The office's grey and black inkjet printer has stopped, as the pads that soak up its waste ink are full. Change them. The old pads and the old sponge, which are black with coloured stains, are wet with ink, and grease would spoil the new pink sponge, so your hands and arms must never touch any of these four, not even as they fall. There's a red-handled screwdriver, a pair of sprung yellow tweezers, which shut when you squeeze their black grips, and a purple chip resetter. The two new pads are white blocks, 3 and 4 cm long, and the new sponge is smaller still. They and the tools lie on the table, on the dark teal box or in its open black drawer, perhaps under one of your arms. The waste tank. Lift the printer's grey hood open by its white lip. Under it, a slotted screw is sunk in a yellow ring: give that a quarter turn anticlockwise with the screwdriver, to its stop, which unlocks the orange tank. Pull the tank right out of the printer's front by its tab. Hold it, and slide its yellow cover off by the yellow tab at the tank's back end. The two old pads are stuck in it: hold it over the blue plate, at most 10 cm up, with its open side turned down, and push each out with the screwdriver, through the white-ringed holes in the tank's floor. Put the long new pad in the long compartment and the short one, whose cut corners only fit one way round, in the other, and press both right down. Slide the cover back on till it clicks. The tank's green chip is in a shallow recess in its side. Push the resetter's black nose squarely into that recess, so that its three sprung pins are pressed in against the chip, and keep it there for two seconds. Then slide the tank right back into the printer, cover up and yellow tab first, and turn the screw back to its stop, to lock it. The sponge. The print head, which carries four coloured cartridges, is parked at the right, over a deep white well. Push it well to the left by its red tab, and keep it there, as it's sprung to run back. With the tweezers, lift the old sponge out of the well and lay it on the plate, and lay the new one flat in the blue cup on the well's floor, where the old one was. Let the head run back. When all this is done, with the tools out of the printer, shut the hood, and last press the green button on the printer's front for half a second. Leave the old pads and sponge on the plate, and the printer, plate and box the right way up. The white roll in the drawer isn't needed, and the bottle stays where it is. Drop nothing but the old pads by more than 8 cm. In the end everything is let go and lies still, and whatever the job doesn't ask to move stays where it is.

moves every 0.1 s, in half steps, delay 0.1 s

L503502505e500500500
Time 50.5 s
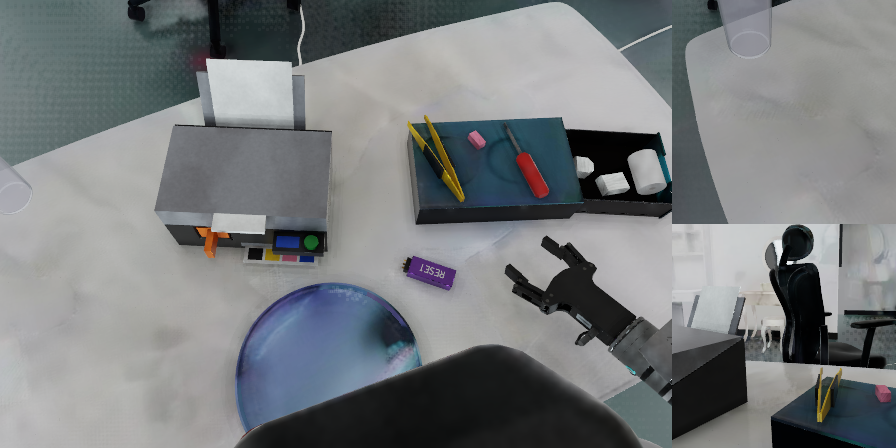C565 R564662311443527578581501559064e587611210 L385663271503582557600501494065e423617200

L513504517502506502500e502502498
L528508536505512505500e507502495
L547512552507518507500e510504492
L565514564509522506500e512506490
L588514572514524503500e514506491
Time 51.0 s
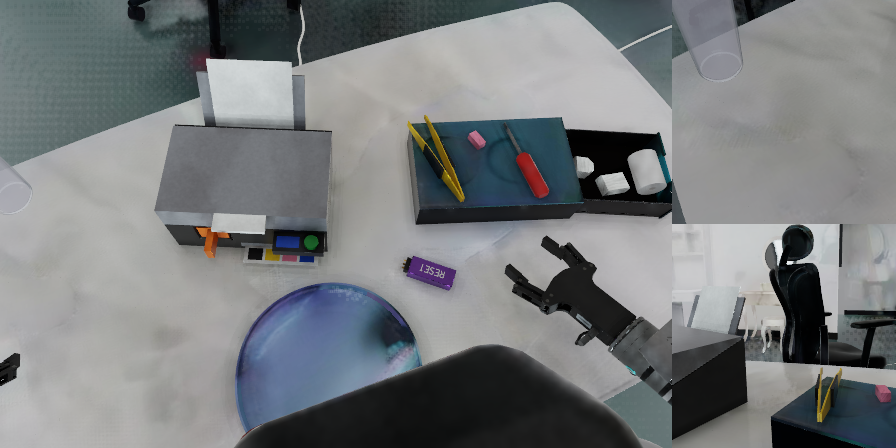C565 R564662311443527578581501559064e587611210 L392664280506580559598506483065e424618199

L609514576516526501500e517508487
L632510575519526498500e519508487
L648504568520526492500e519508487
L658498555519526487500e516506489
L661490544519522485500e516506489
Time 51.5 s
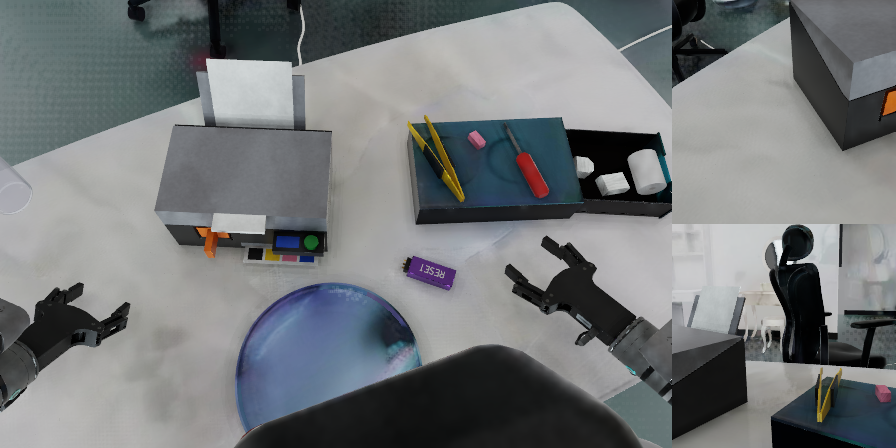C565 R564662311443527578581501559064e587611210 L425667299523570568592508460065e428619196

L655484532518520481500e516506489
L639480519516516481500e514504491
L616478512513512484500e512504492
L587482505509508485500e509502494
L549488501506504491500e505502497
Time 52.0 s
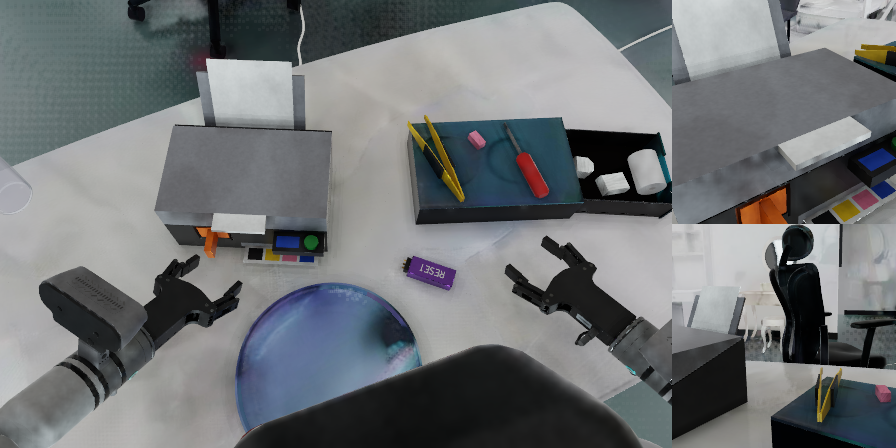C565 R564662311443527578581501559064e587611210 L462663305544555571585501447065e431620194

L516494501e502500498
L504498501
hold
hold
hold
R504498509498504500471 L502498513505500497460
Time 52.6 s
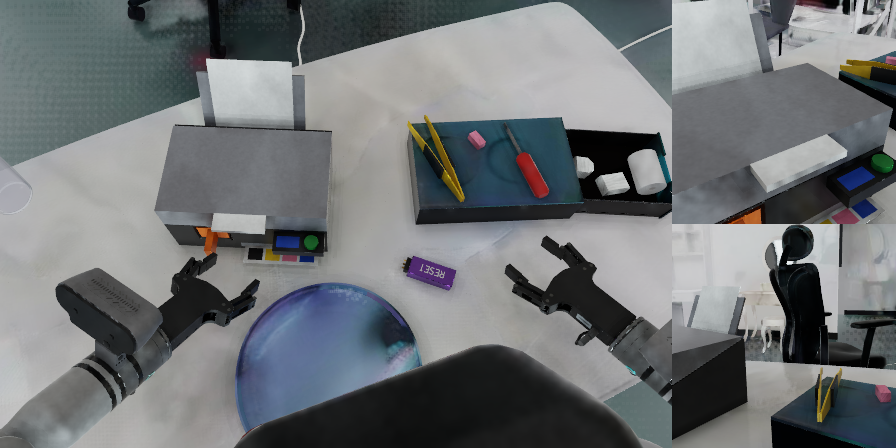C565 R564662311443527578581501559064e587611210 L466662305546553572584500446065e432620194

R509498518496508497471 L503496525512500492460
R508496520497510495482 L504496531514498489460
R506498513498508498500 L502496523510498492467
R507498516498510498500e508490491 L504496523510498492478e494500511
R508498522496512497500e512486490 L503496527514500491494e495502515
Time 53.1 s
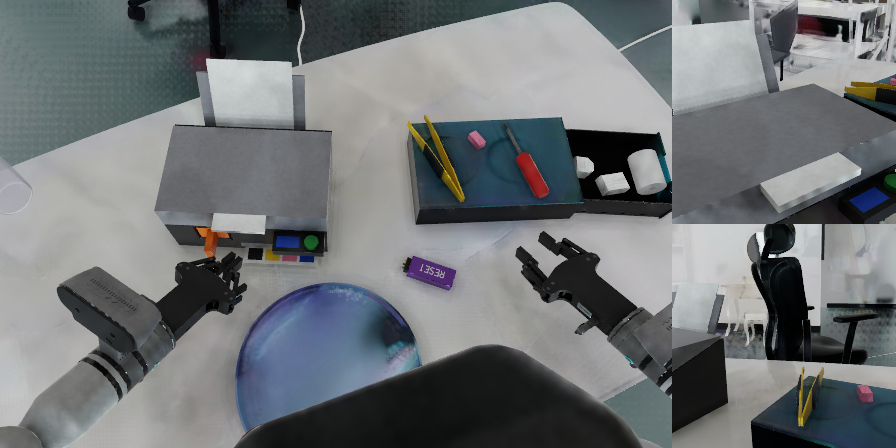C565 R565661315449530581585501553036e586610208 L466661310549543576584501446004e434622196

R514496521496512497500 L501500525512500490500
R514494521494512497500 L502498523505498493500
R512494523493512495500 L507498516
R511496518495508493500 L502498513
R513496519495508495500 L499500514e483494513
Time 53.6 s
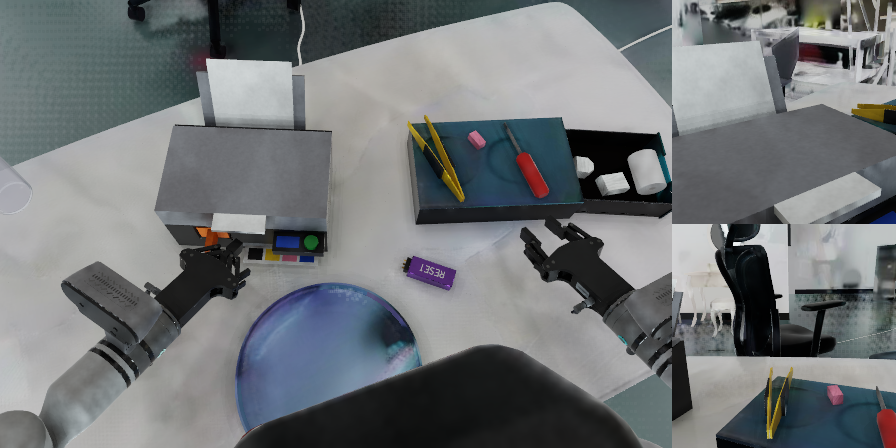C565 R568660321459535584590501544036e588607207 L467661315550536579584501446000e434622199

R512494523495512495500e533482500 L499500516500500498500e481494515
R510494520495510495500e532482502 L497500514
R515494517493508495500 L498498512
R516492521493506493500 L500496512
R516490521495506493500 L497498514502498498500
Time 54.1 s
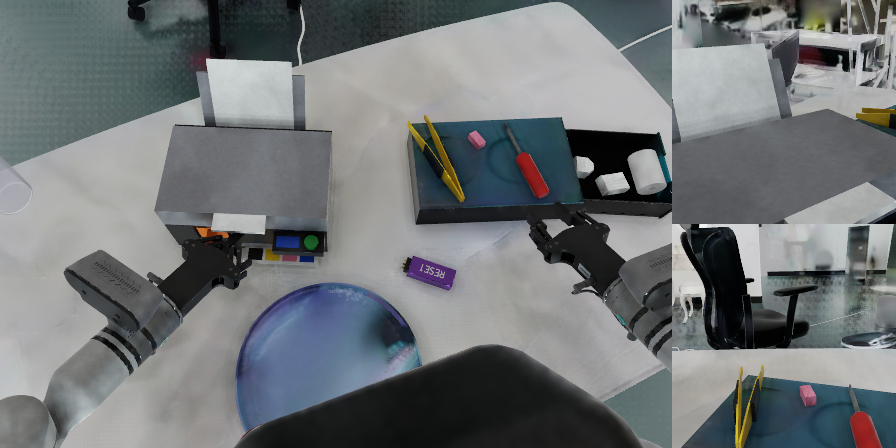C565 R571659326468541585594501535036e596603208 L468661319551535579584500446000e431621202

R513492515497502493500 L496498509
R511492514495502495500e564462535 L501488504e477490502
R515492519493506495500 L502478502e469486500
R520488524496504489500 L495476503
R519488518498502491500e554456557 L495484503
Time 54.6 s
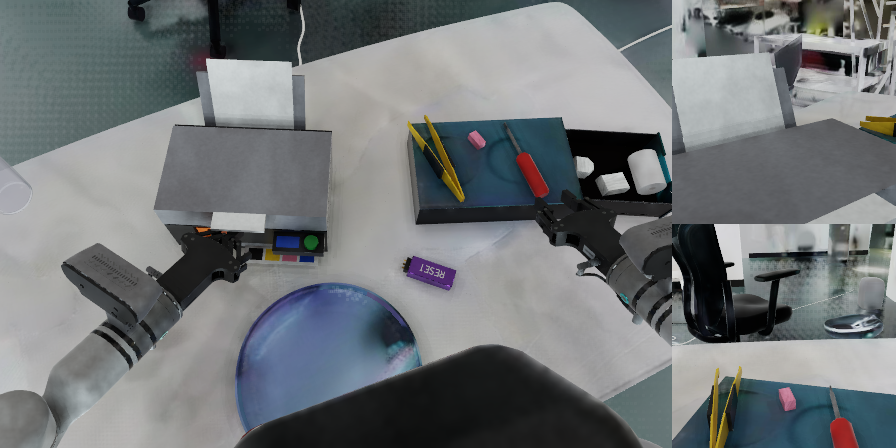C565 R574657331474547584596500529036e612594217 L467658320550534579585499447000e428620203

R509494508 L497480504
L499472504
L499468506
L499470504
L499470504
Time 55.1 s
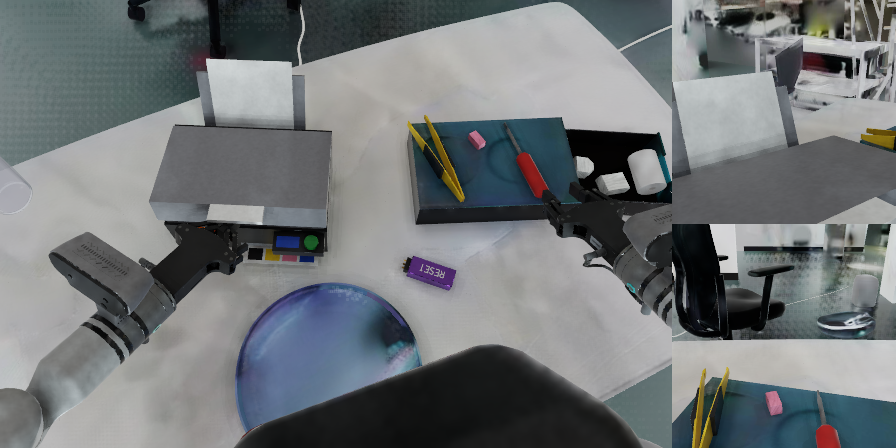C565 R576656332476548584596497529036e618589223 L467653321550534579585499447000e425618203

L499476504
L499476506
L498472508
L498468510
L498470510
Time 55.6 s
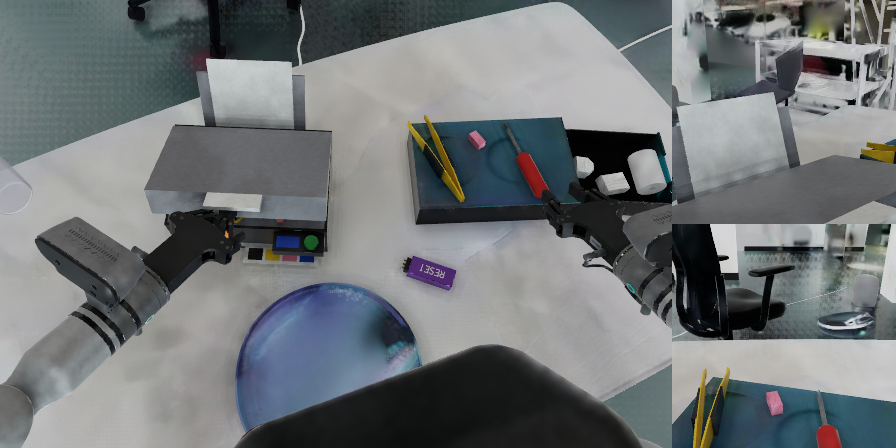C565 R576656332476548584596498529036e618589223 L467646322550534579585499447000e421616204

L498470510
L498468510
L497476507
L498478510
L500474512
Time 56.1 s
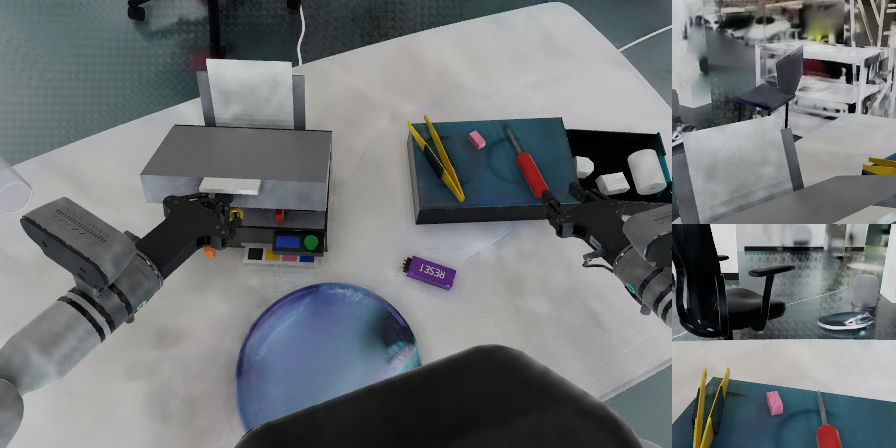C565 R576656332476548584596498529036e618589223 L467640324550534579585499447000e418614206

L499470516
L499472516
L499470516
L499470516
L500478510
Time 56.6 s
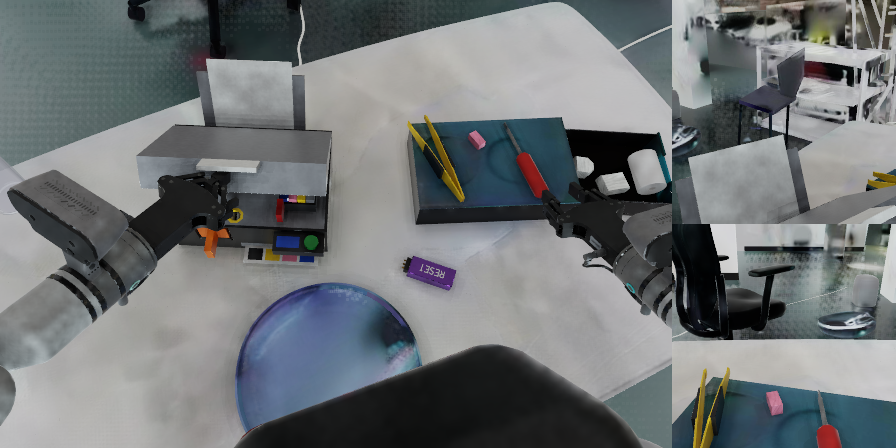C565 R576656332476548584596498529036e618589223 L467634327550534579585499447000e415612210

L502480513
L500478518
L500476522
L498478522
L498476520
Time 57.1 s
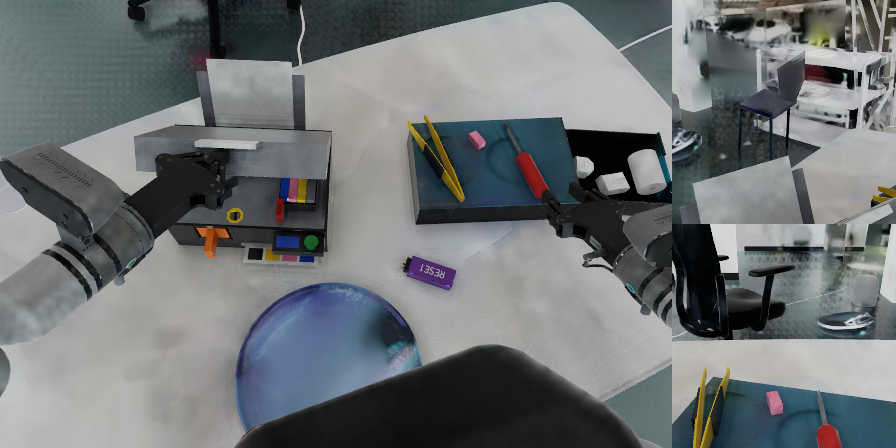C565 R576656332476548584596498529036e618589223 L468628331551534579584499446000e414610215

L498476522
L499484516
L499486518
L500484522
L499482526
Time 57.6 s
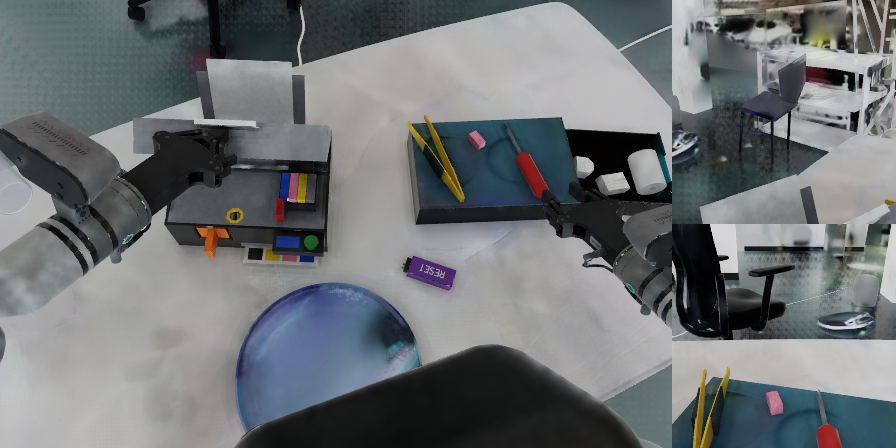C565 R576656332476548584596498529036e618589223 L468624336551534579584500446000e413608221

L499482526
L499482526
L501480527
L500486518
L500488518
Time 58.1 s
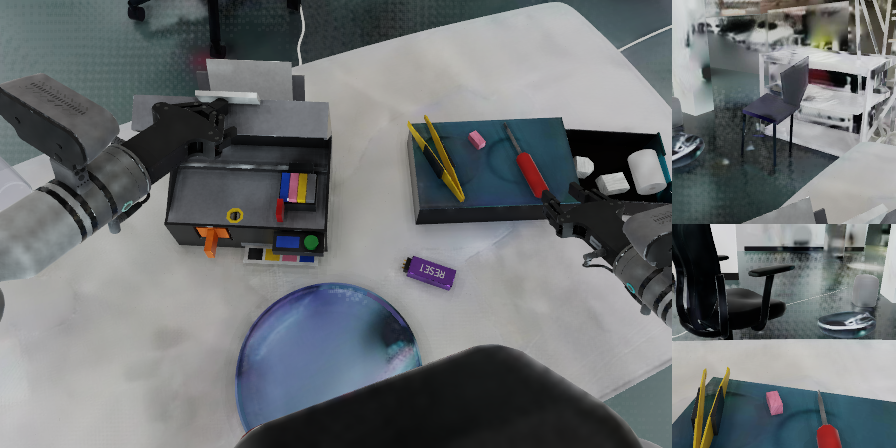C565 R576656332476548584596498529036e618589223 L468620342550534579584500446000e413606227

L499490524
L501488529
L503488527
L503488525
L504488523
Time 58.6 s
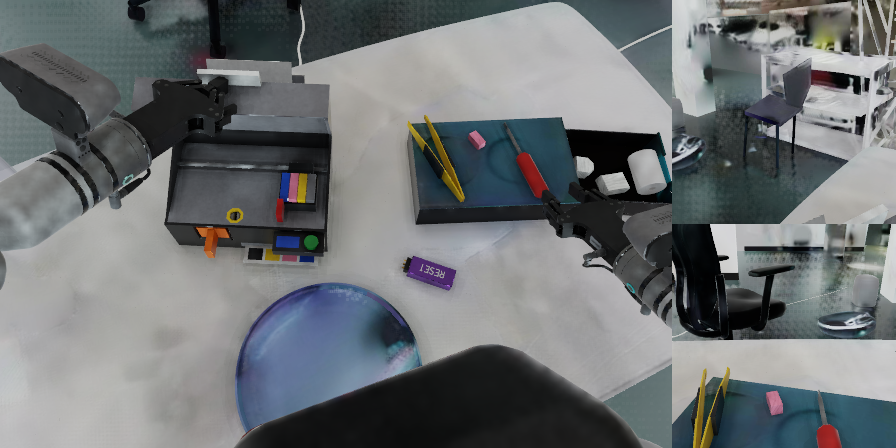C565 R576656332476548584596498529036e618589223 L468618348550534580585500447000e414603233

L504490521
L504494513
L504496511
L501498515
L503496517
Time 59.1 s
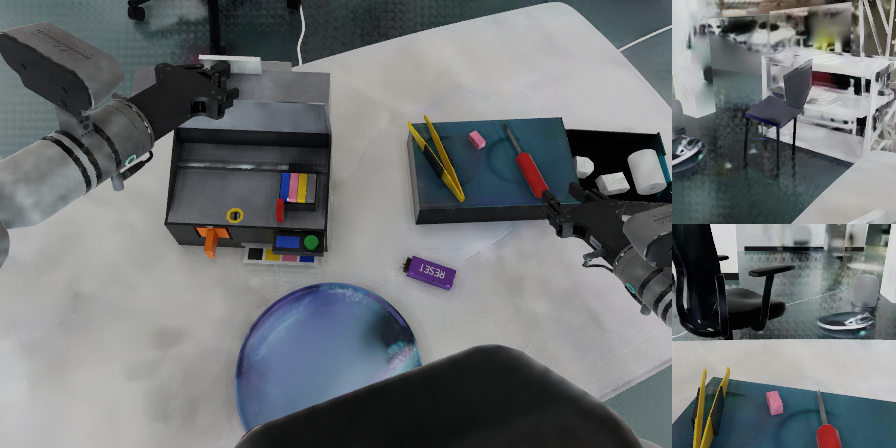C565 R576656332476548584596498529036e618589223 L468617352550534580584500447000e415602237

L503496515
L501496515
L501496515
L502496513
L502496511
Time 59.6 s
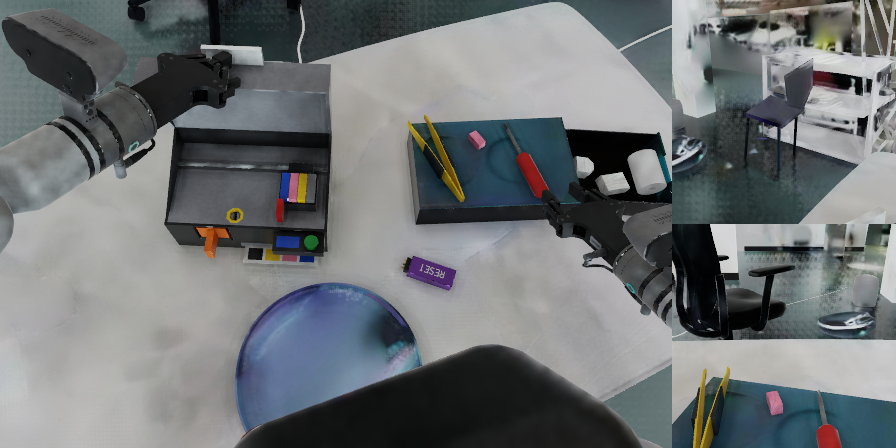C565 R576656332476548584596498529036e618589223 L469617356550534579584500446000e416600240

L502496511
L502496511
L502496509
L502496509
L500496510
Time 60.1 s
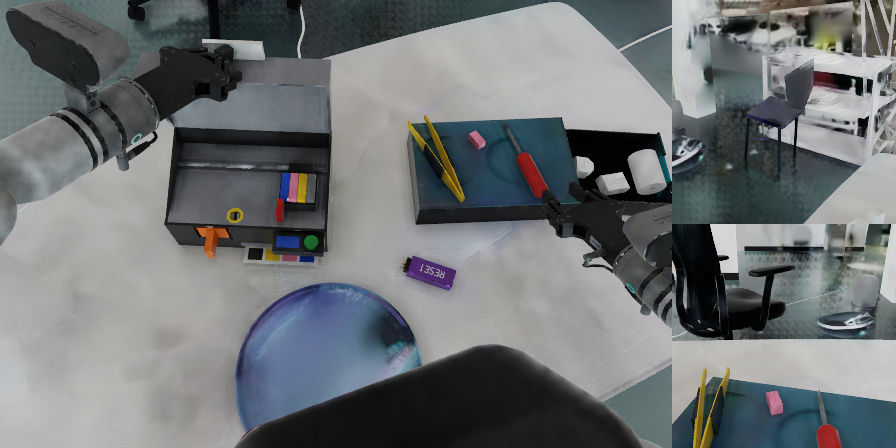C565 R576656332476548584596498529036e618589223 L469617358550534579584500446000e417600242

L500496510
L502496511
L502496511
L502496509
L501498506
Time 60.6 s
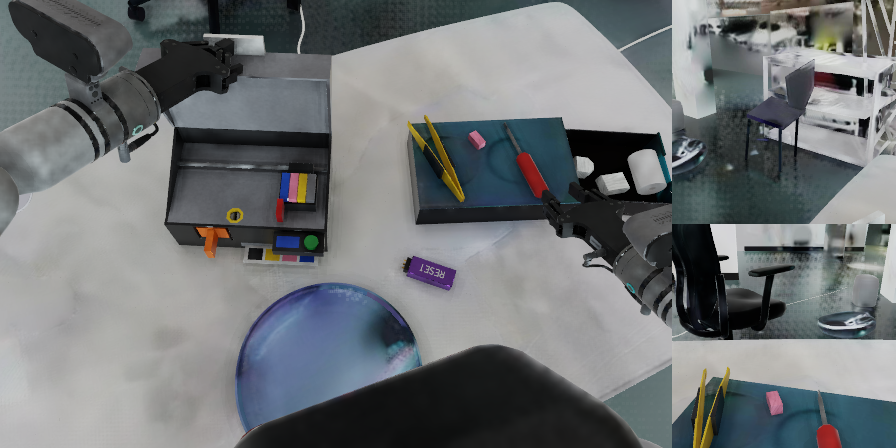C565 R576656332476548584596498529036e618589224 L469616360550534579584500446000e418599244

L502498502
hold
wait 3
R493514517
R488526532
R489516526
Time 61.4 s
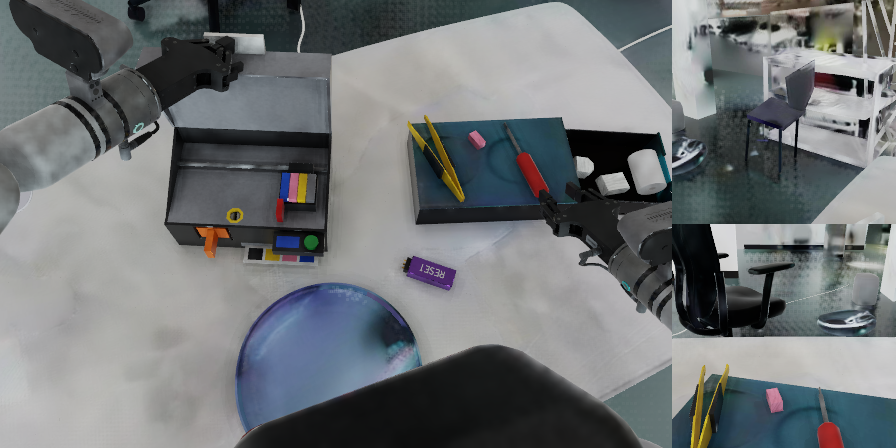C565 R575659334476549584596498529036e618590226 L469616361550534580584500447000e419599244

R491512523
R493518523
R493516523
R495508513
R496506509
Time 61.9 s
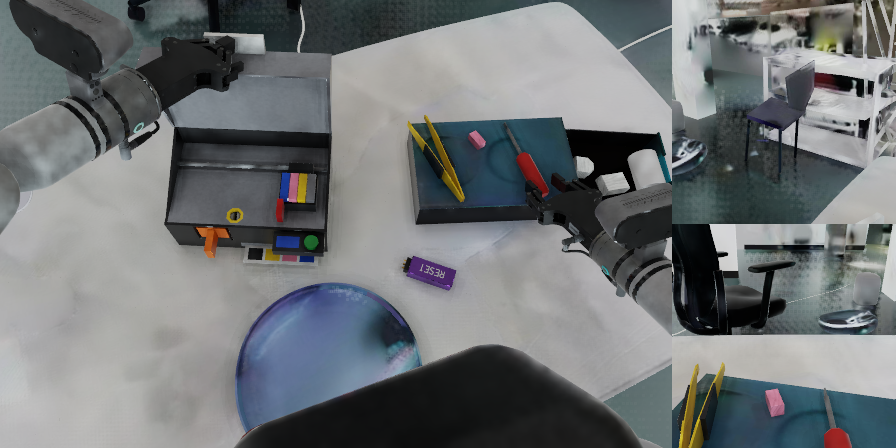C565 R573663340476548584596498529036e618595233 L469616361550534580584500447000e419599244

R496508511
R496508511
R498508512
R498508512
R496506511
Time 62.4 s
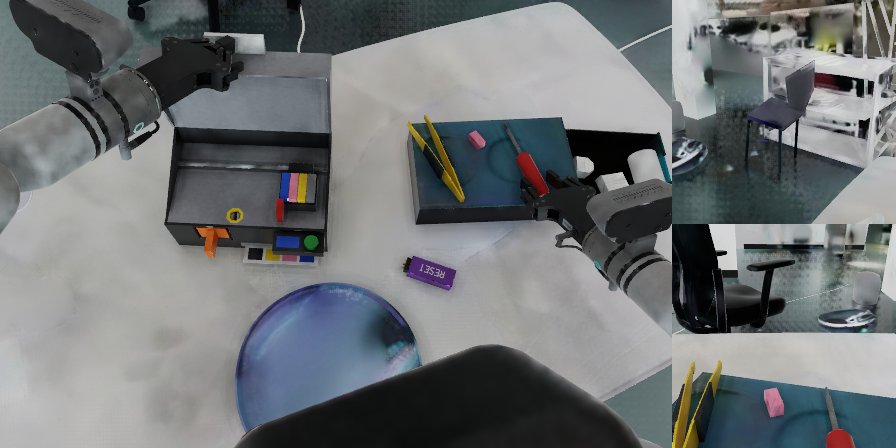C565 R573665342476548584596497529036e617597235 L469616361550534580584500447000e419599244

R497504507
R497502504
hold
hold
hold
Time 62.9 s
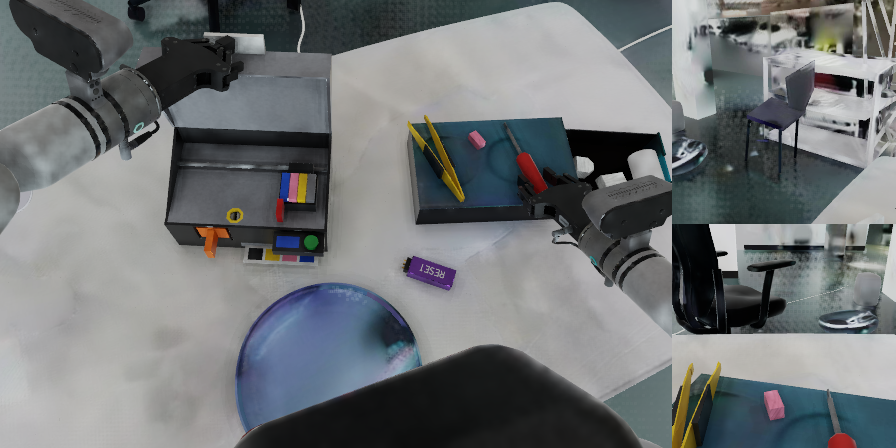C565 R572666344476548584596497529036e617598236 L469616361550534580584500447000e419599244

hold
R500500500500498500473
R500500500500498500473
R502500500500500498483
R500500500500500500490
R500500500500500500490
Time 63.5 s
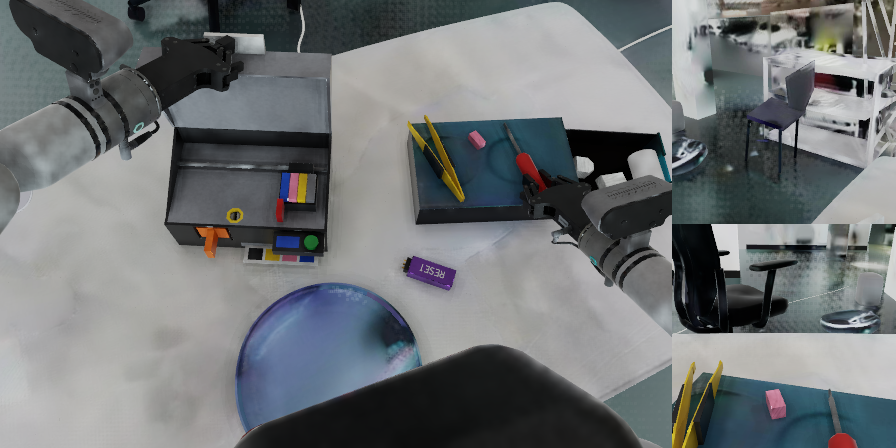C565 R572666344475548584595497530020e617598236 L469616361550534580584500447000e419599244

R502500500500500500490
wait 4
R500488498 L496500491500500500528
R500476500 L493500482502498500528
R500468502 L488504479502498500521
R502468502 L486506479500498500505
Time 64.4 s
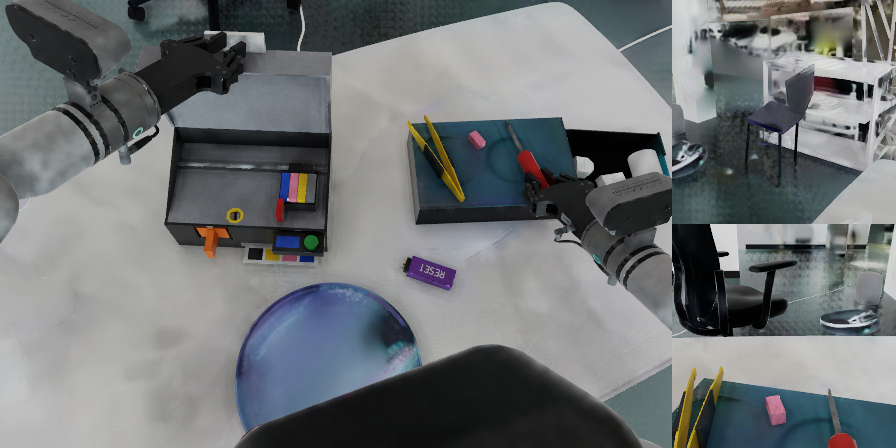C565 R572663343475549584596498529020e619595238 L469615358550532580585500447025e418600242

R500474500 L487504483500496500500
R494480501501498496490 L488504479
R487480502501494494490 L487504475502496500500
R485478503502492492490 L483504472
R489484504500494492490 L486506477502498500500
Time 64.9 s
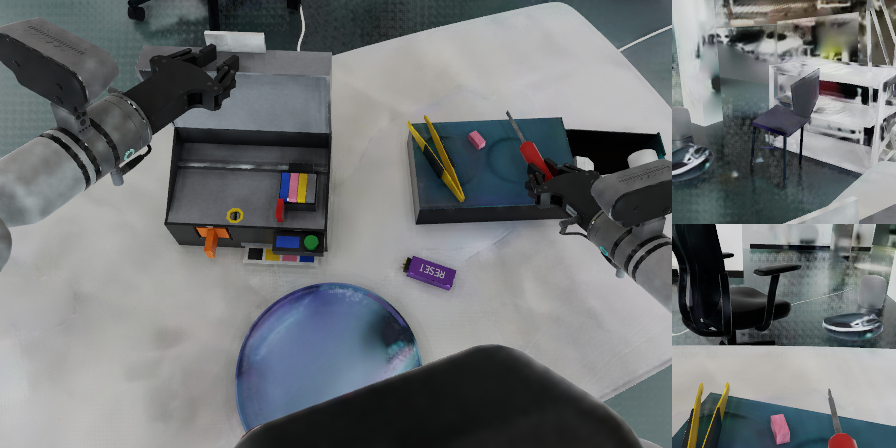C565 R571657344475549583595495532020e622589242 L467615353549531582586500449027e415603236

R481490504500492492490 L488514479502496500500
R475492503500488488490 L488524479502494500500
R471492502500486488490 L492528480
R476492506500488488490 L491524482498496498500
R477492504500486488490 L493522482500494498500
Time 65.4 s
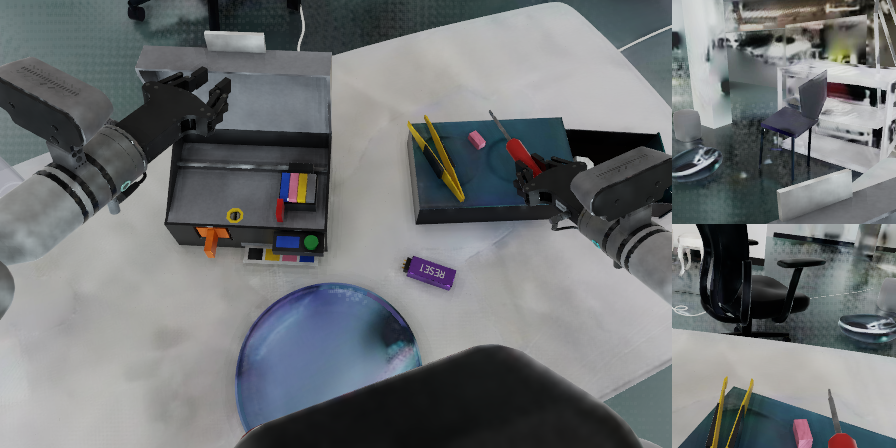C565 R566656344472552581591486540020e624584251 L465618348546529584588501452027e415607229

R473490501501484486490 L492526480
R471490501501484486490 L492526480500496500500
R473490501500486488490 L491522482500494500500
R475488501500486488490 L495524483
R474488499500486488490 L495528485500496498500
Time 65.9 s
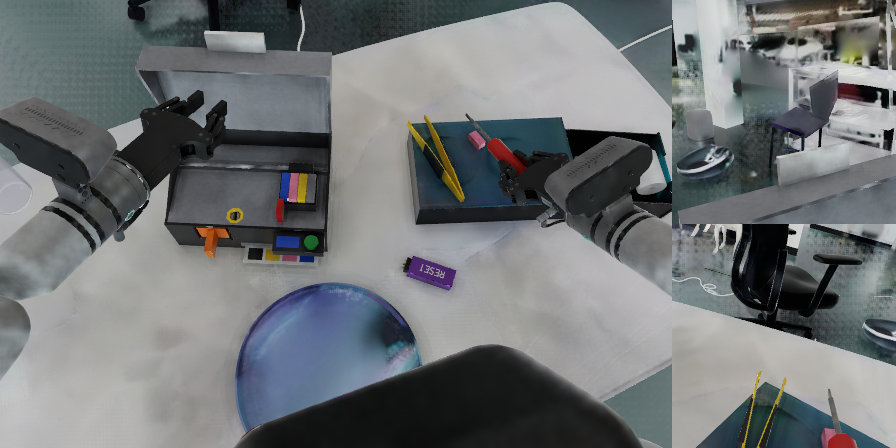C565 R559655344468556577582476552020e624579261 L463623343543528586589501455027e417611222

R474486499501484486490 L493528484500494498500
R476488499500486488490 L495526483
R476486499500486488490 L495524483500496500500
R474486495500484488490 L493526484500494500500
R474484497500484488490 L493528482500494500500
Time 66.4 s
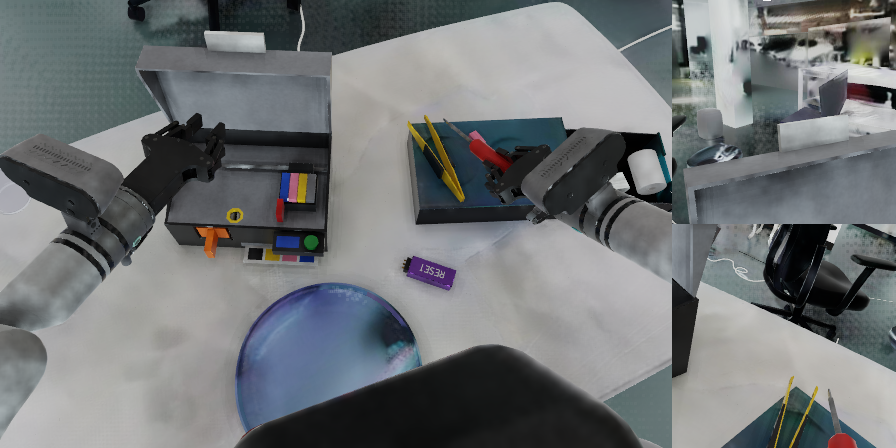C565 R553652343465560572571467562020e622572270 L461629340539527588591501459027e420614216

R478486498500486488490 L495526485
R476484497500486488490 L495524485498496498500
R474484495500484488490 L493526482498494498500
R473482495500484488490 L494526480500494500500
R476484495500484488490 L493524482500494500500
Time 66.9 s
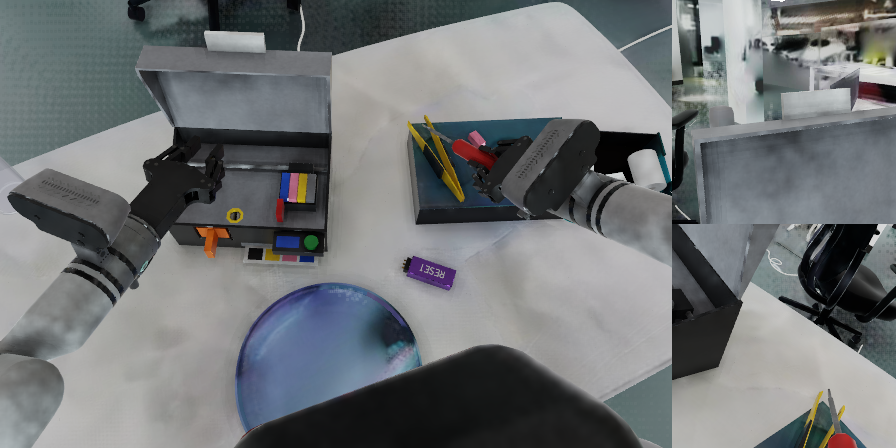C565 R547649342463565567558460571020e619565278 L460635336535527590593500463027e423617210

R476484495502484490490e488476520 L493524482
R475484493502484490490e486478518 L495524483500496500500
R473486491500484490490 L491526482498494500500e515508476
R473484493500484488490 L493526482498494500500
R473482493502484488490 L496524481500494500500
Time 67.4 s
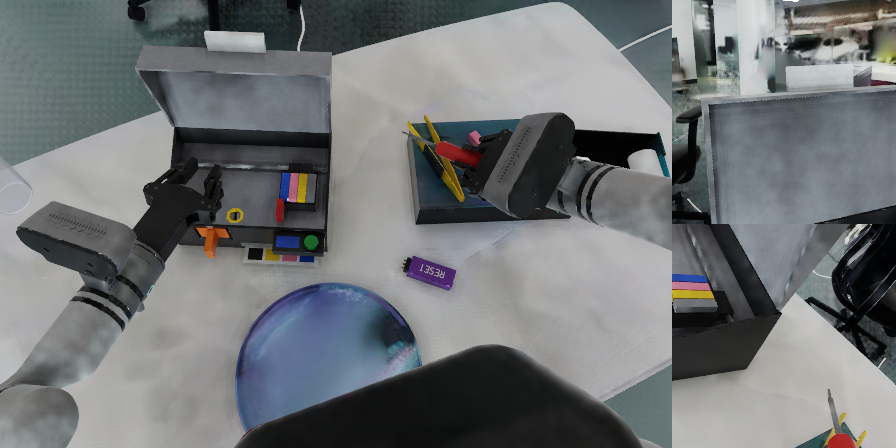C565 R541646340460568561543455578020e615558284 L459640332531527591595500467027e426619204

R473480493502484490490 L494522480500494500500
R475484493502486490490 L492522480498494500500
R473484493502486490490 L492520480500494500500
R483488495502490492490 L497514485
R484488497502490492490 L495516485498496500500
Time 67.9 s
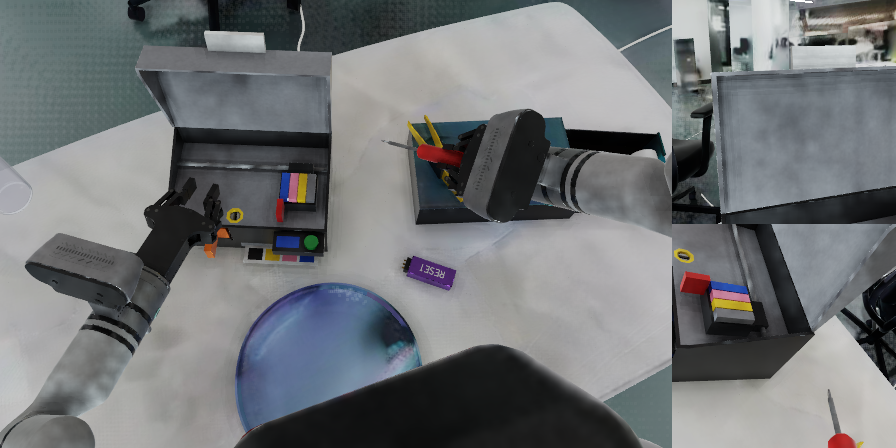C565 R534643338459571557528451582020e610551289 L457645327527526593596500472027e429620198

R481488494502486490490e488486508 L491520482
R473484491502484490490e486486509 L494522480500496500500
R474486489500486492490 L490522480500492502500
R481488494501490494490 L493518484
R482488497502490492490 L497516485498496500500e503498486
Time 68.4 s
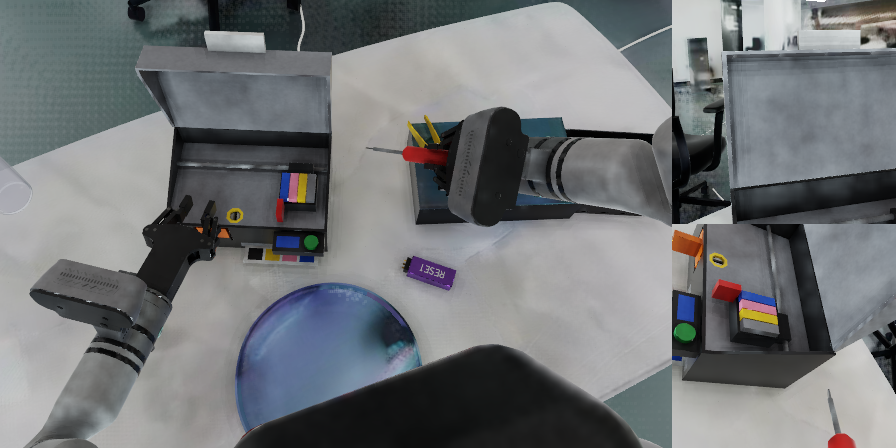C565 R529640336458574553514448584020e605547292 L456649323523526594597500476027e430620194

R479490494502488490490 L495518483498496500500
R473484495504486491490e484492509 L492522480498494502500
R475486493504486491490e486496509 L492522480498494502500
R483492493501492494490 L497518485500496500500
R481492494502490492490 L497518485500496500500
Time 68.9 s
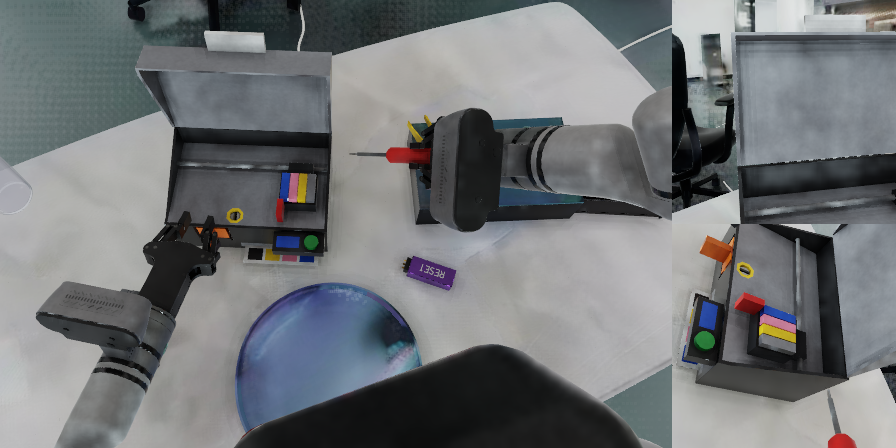C565 R523637335459576550501446584020e601544294 L455652320519527595598500481027e432620190

R477490493502486490490 L493520482498494502500e509500483
R473486495504486491490 L494522480498494502500
R473488493502486490490e482498511 L496520481500494502500
R481492494502490492490e490506508 L495518485
R483494495501492494490 L496522487498494500500
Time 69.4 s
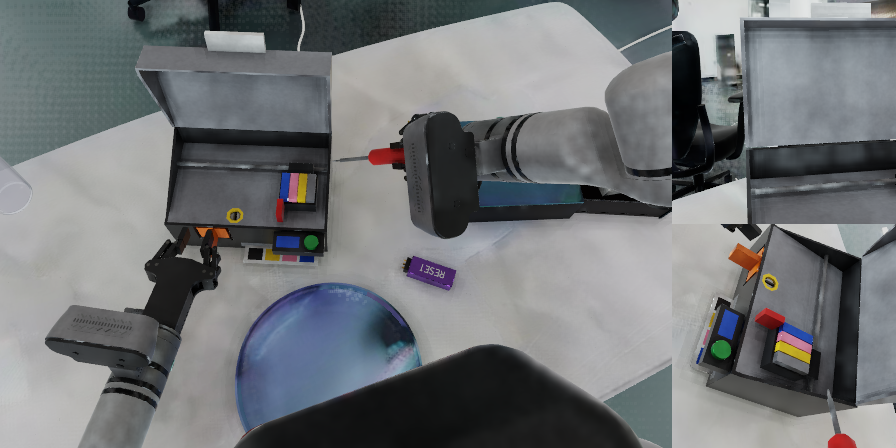C565 R518634333460579547486444582020e595541297 L454656316514527595599500485027e434619187

R477492493504486491490 L498526489498494500500
R473490495504486491490 L502530490498494500500
R473492493502486488490 L502526492498494502500
R481494494502490492490 L501520494
R478492496503490493490e484506511 L501520494498496500500e500500502
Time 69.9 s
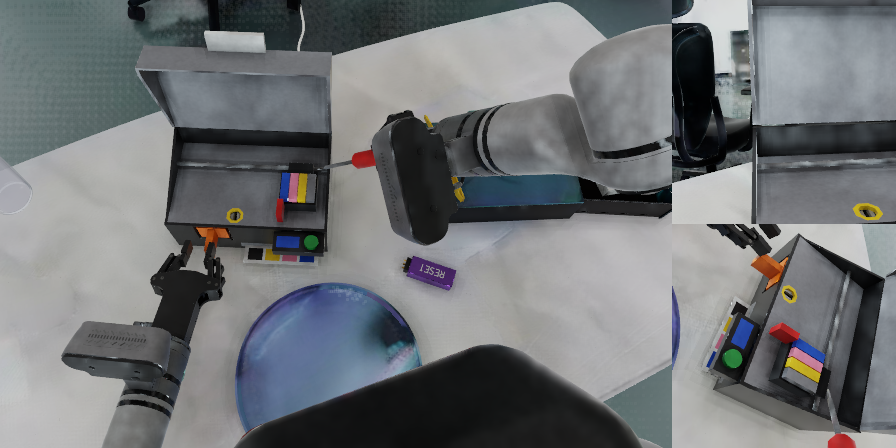C565 R512632332461581544473444578020e589539299 L454662314509528596600500490027e437620186

R476494495504488491490e479508512 L502524492498494500500
R473494493502488490490 L500528490498494498500
R473492493502486488490 L500528492498494500500
R479494494503490493490 L499520494
R481496494503490493490 L501508496
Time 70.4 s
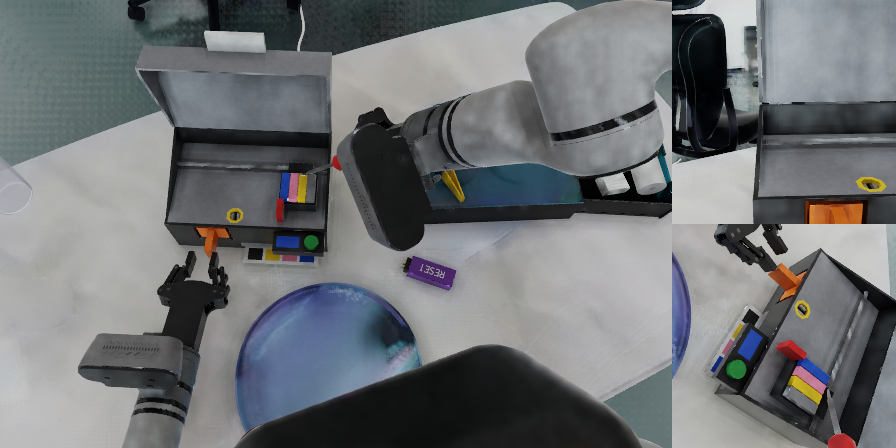C565 R505631330463583542460445573020e582538302 L454667312505529596600500495027e438621187

R478496496504488489490 L500504498
R473494495504488489490 L500504498
R471494492504486489490e467506510 L500504498
R481496494502490492490e480510508 L500504498
R480498496502490492490 L500504498
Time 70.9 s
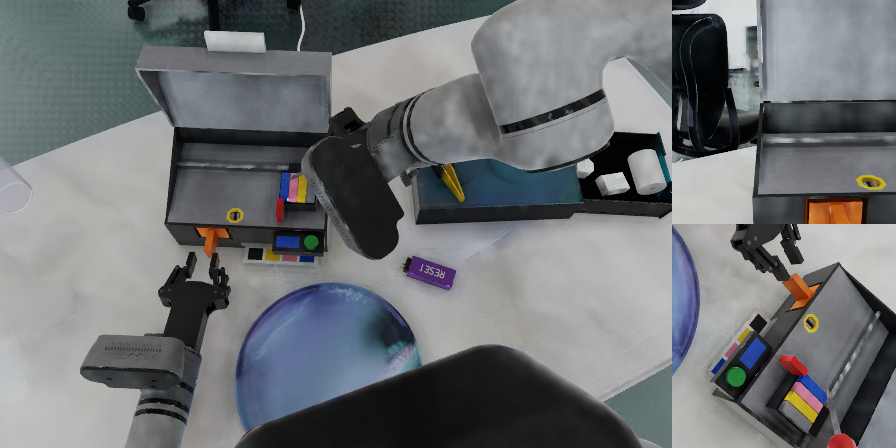C565 R499629329466584542447446566020e574538303 L454667312505529596600500495027e438621187

R478498498504488489490 L500504498
R471496494504486489490 L500504498
R473498493504486489490 L500504498
R482498497503492493490
R482500497502492490490
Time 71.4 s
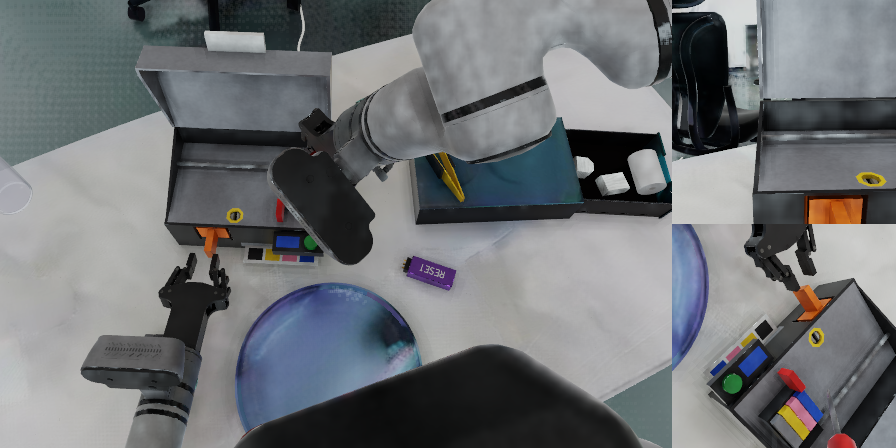C565 R493628329469586541436449558020e566538304 L454668312505529596600500495027e438621187

R478500498505488487490
R473498495505486487490
R473498495505486487490
R484500497502492492490
R485502495502492492490 Le489498504
